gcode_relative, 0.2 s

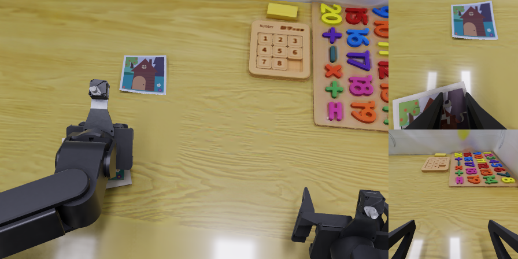R 387 -223 78, 93 1 -36, 0 -100 -3, 100. L 493 149 26, 66 2 -75, 2 -100 0, 30. Camera 108 -27 760, 49 4 -87, 8 -100 0

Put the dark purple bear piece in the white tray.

T1 G91 G1 X0.0 Y0.0 Z0.0 A0.0 B0.0 C0.0 S99.7
T2 G91 G1 X-0.2 Y0.4 Z0.6 A0.0 B0.0 C0.0 S23.7
